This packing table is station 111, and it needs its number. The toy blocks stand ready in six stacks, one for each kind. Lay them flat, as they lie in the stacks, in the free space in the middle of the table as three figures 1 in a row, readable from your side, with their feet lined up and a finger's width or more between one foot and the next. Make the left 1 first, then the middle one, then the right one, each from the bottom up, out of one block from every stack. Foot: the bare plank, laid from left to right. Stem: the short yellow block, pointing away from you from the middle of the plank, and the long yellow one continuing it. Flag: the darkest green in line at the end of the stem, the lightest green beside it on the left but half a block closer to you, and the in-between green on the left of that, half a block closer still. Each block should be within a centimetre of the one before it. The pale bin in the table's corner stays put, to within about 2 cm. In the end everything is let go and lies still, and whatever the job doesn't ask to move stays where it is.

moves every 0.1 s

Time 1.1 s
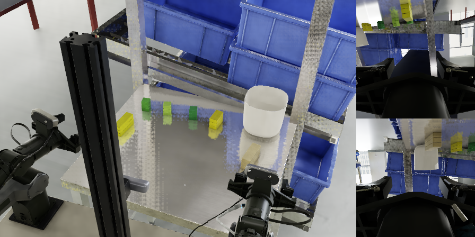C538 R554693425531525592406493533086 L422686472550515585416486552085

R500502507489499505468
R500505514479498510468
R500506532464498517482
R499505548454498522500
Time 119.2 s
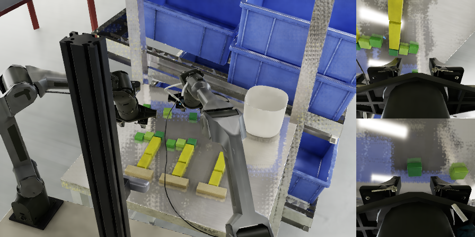C538 R511715527503587550401494516053 L462699488504591542401500510054

R503470505507499497500
R502470505507499497500
R501472504507499498500
R501479503505500499500
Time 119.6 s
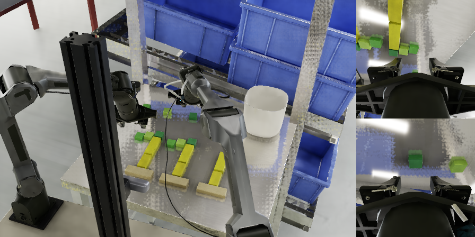C538 R511709528505584554401496515053 L462699488504591542401499510054

R500488502503500499500
R500497502
hold
hold
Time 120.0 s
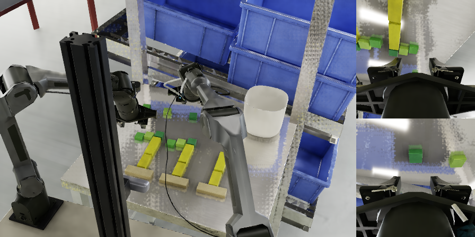C538 R511707529506583555401497515053 L462699488504591542401499510054

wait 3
R500502500
R500502500
R500502500
R499517500
R499531500499500500500
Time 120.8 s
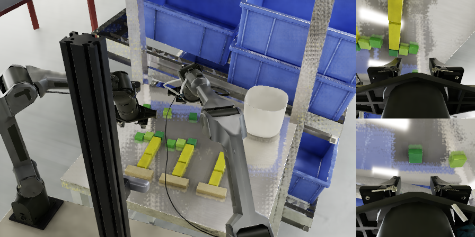C538 R511709529506583556401496515053 L462699488504591542401499510054

R499541500498500500500
R500544499496500499500
R502529499497500499500
R503514499
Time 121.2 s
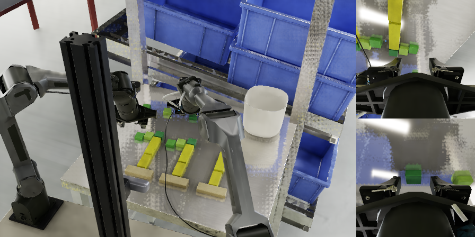C538 R510721528506585553401498514053 L462699488504591542401499510054

R503503499
R504500499
R504501499
R504500499
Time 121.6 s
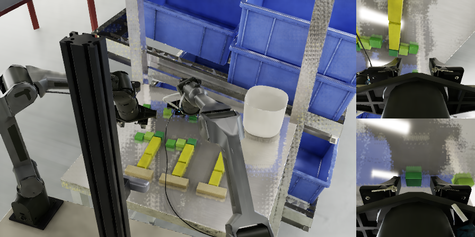C538 R510721528506585553401498514053 L462699488504591542401499510054

R503498500
R502498500
R501498500500500501462
R500498500500500501462
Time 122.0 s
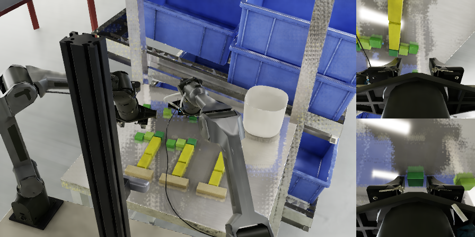C538 R511721528506585553401498515039 L462699488504591542401499510054

R500498500500500500476
R499499500500500500489
R498500499500500500489
R498500500500500500489
R498487500502500501490
R498475500504500502490
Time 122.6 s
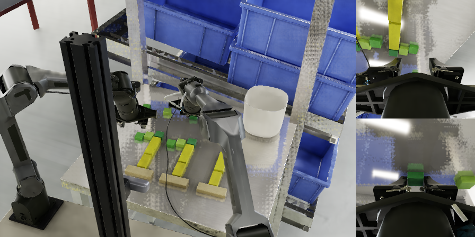C538 R512719528506584554401497515026 L462699488504591542401499510054

R503468492505501501490
R507468484504502501490
R519478463503505499490
R530487447502507498490
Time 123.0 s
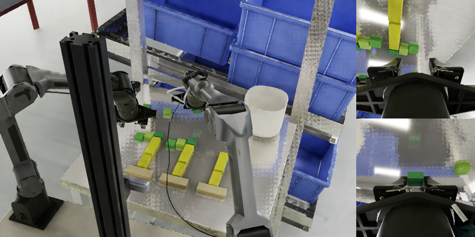C538 R516709520508582556402497519026 L462699488504591542401499510054

R536496437502508498490 L505502509499499501500
R539501435503508499490 L509503517
R541505434504507501490 L523507541497497503500
R542508434504507503490 L533509561497497503500
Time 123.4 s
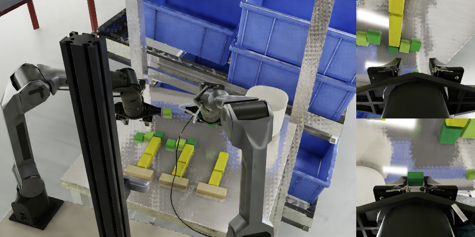C538 R527705497512579560404495527026 L466702496500592540400497508054

R534516449501506502490 L540512573497498502500
R524523464498505501490 L540512576
R513534482493503499490 L541508575500502497500
R506541491490501498490 L542502575503503494500
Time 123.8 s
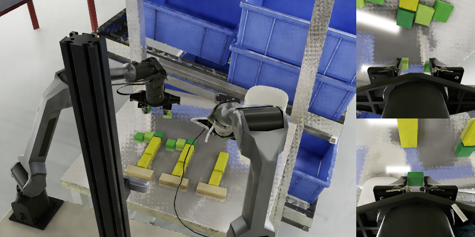C538 R534707486513578561406491532026 L480711521498593536400495507054

R503543496489500497490 L533495558504504493500
R503545496488500497490 L525489541505503494500
R504540493489501497490 L514483521504502495500
R505534490491502497490 L510478509504501495500
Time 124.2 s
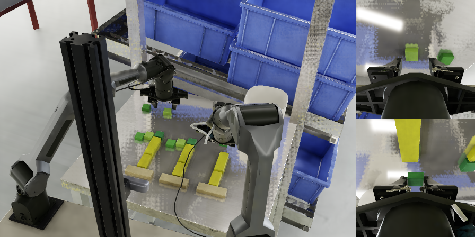C538 R534715485513582556405494532026 L485716534500593537401497510054

R505526491493502497490 L507476503503501495500
R505523492493501497490 L506475503504501495500
R504522493493501497490 L506475503504500495500
R504522493493501497490 L506475502504500495500
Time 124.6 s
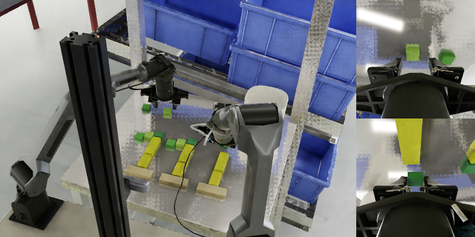C538 R535716485514582555406494533026 L486716534501593537401497510054

R504521493494501497490 L505476502504500495500
R505521494494501497490 L504481502503500496500
R505517494495501498490 L503488501502500497500
R504511495496501498490 L502495501
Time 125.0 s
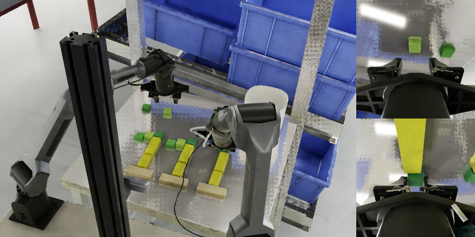C538 R535720484515584552406496533026 L487710535504592539401500510054

R503505497
R502502498
hold
hold
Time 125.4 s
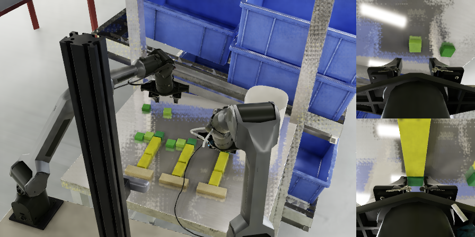C538 R536721483516585551406498533026 L487710535505592540401501510054

hold
hold
hold
R500499501500500500516 L500513500
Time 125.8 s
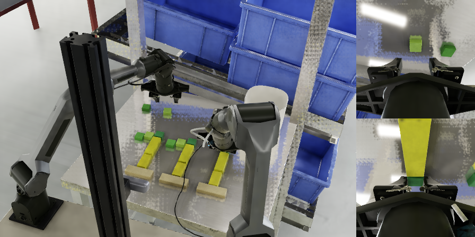C538 R536721483516585550406498533028 L487710535505592540401501510054

R500498501500500500516 L500526500
R500480501505500501511 L500534500499500501500
R500463502510500502500 L499535500498500502500
R505452499511499501500 L498526501499500503500
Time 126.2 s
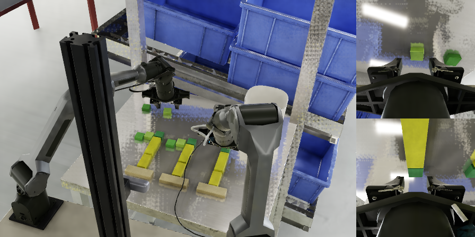C538 R536717483516583553406496534040 L488716535506592539401502510054

R511452496509498499500 L497518500499500503500
R524464488500495495513 L497511500
R537475482492493492513 L497508500
R544485479487490492507 L497508500
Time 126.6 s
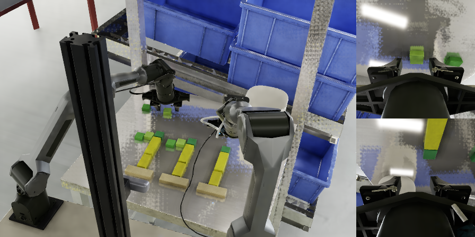C538 R545704479517582554404501529053 L488719535506592539401502510054

R544490479485488494500 L497508500
R542492481487486499500 L498507499
R542492482489485502500 L498505499
R541492484494484505500 L499503499500500501461
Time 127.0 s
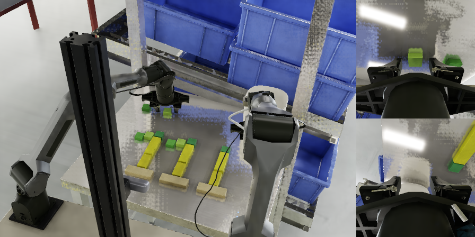C538 R560702471511591540401506515053 L487721535504592539401500510047

R541491485499483507500 L500501499500501500461
R531492490502486506500 L500500500500501500476
R521493496505490505500 L500500500500500500490
R510495501505496504500 L500500499500500500490
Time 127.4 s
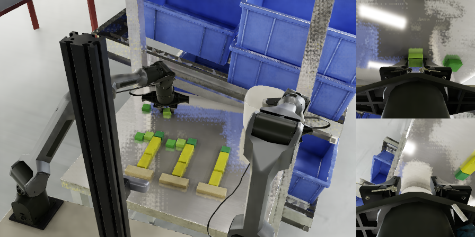C538 R570701466500592539400500499053 L487721535504592539401500510026

R503496505504499503500 L500500499500500500490
R500497506503501502500
R499497506503501502500
R499498506503502502500
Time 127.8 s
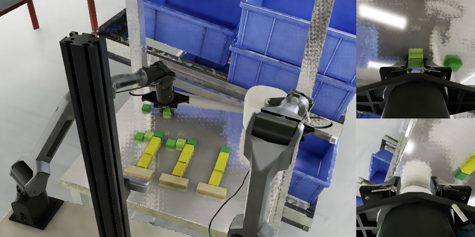C538 R571700465498592540400499497053 L487721535504592539401500510026

R499499506503502502500
R500499505502502502500
R500499504
R501500503
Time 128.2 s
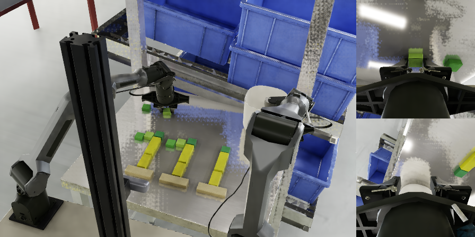C538 R570700466497591541400498498053 L487721535504592539401500510026

R501500502
hold
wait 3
L500487500501500499490
L500475500503500497490
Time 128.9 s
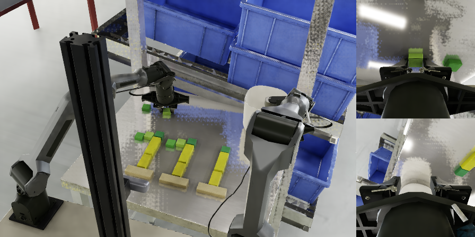C538 R571700467497591542400498499053 L487720535504592539401500510026

L505466494503506497490
L511461488503511497490
L525469471500528501490
L536478455497542504490
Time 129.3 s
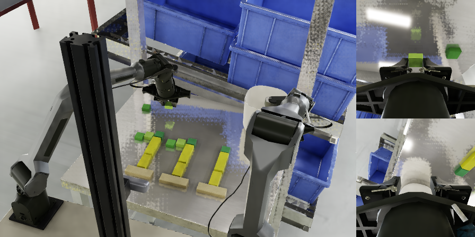C538 R571700467497591542400497499053 L491711530511591539404500528026

L543488445496552506490
L546493441496555506490
L546495440497556503490
L546494441498556501490
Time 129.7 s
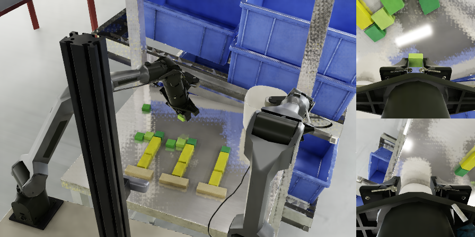C538 R571700467497591542400497499053 L503710511523595522438496578026

L548492442500557497490
L549491441501557495490
L550494440502557492490
L550495438502557490490
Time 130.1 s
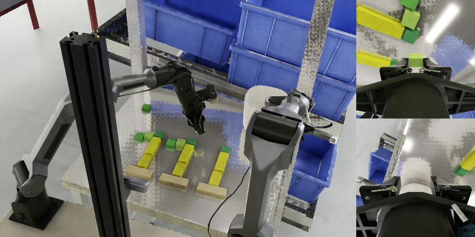C538 R571700467497591542400497499053 L515709495532594507489496599026

L541499451500545491490
L531503463499533492490
L519510478496517495490
L513515488495507498490
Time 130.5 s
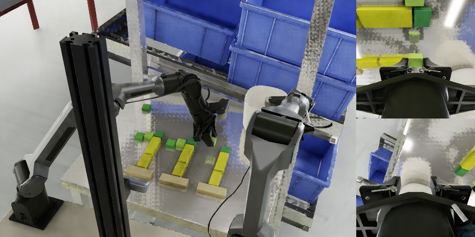C538 R571700467497591542400497499053 L523712483537593494532494595026

L510515492494502499490
L509513493494500499490
L510510492495500497490
L512509491495500496490
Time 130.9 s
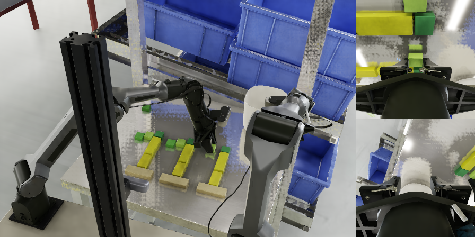C538 R571700467497591542400497499053 L523719483533594491533497594026

L512503492496500495490
L511500492495500495490
L509497492495500495490
L509497492495500496490
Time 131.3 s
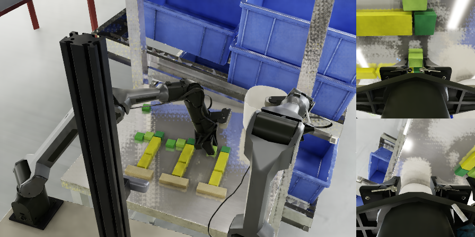C538 R571700467497591542400497499053 L524721482534594491534497594026

L508497493496499496490
L508497493496499496490
L507497494496499497490
L505498496497500498490
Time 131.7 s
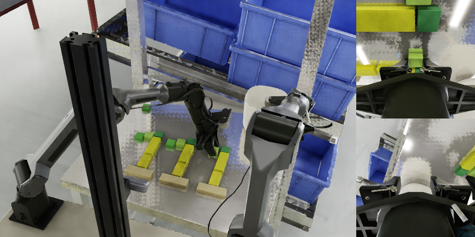C538 R571700467497591542400497499053 L526721481536593488533499594026

L503498498
L502497499
L500497500
L500498500
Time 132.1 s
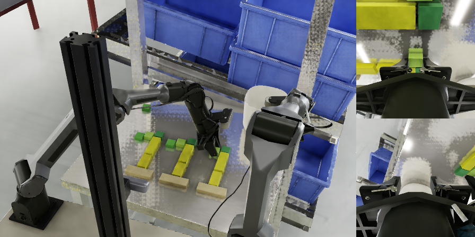C538 R571700467497591542400497499053 L526721481537592488533500594026

hold
hold
hold
hold
hold
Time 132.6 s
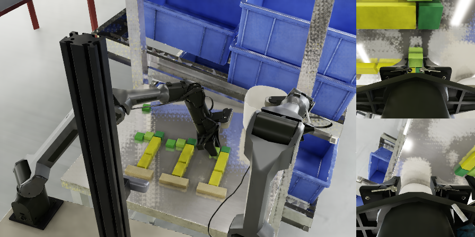C538 R571700467497591542400497499053 L526720480537592487533500594026

L500498501500500500517
L500497501500500500517
L500485501502500497511
L500474501503499495500
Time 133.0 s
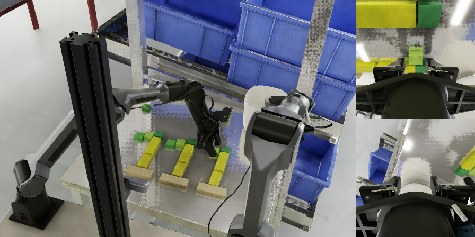C538 R571700467497591542400497499053 L526719480537592488533499594042

L493466508503494496500
L487462516502488496500
L467473537499472502513
L449485556496459507513
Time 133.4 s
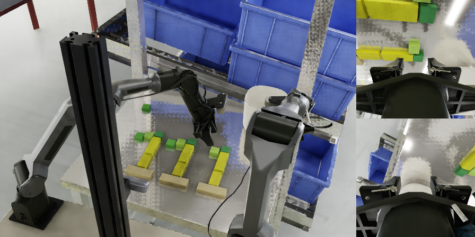C538 R571700467497591542400497499053 L523708482541591492525498597048

L437496570495450509506
L432502573495447509500
L432505570496446508500
L432506569497446506500
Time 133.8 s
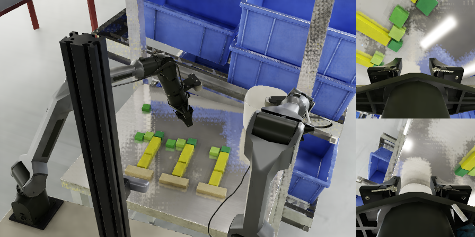C538 R571700467497591542400497499053 L501707507529595508461504592054

L432507569499446505500
L432508569501446504500
L431510570502446503500
L430512571504446502500
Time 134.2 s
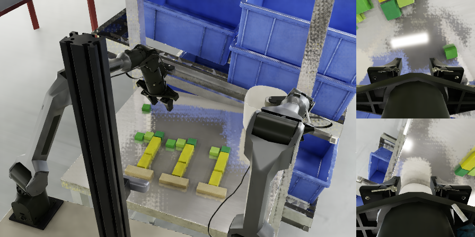C538 R571700467497591542400497499053 L481708527517596520416504554054

L444513557504458502500
L458513544504469503500
L475508527504484503500
L487505515504493503500
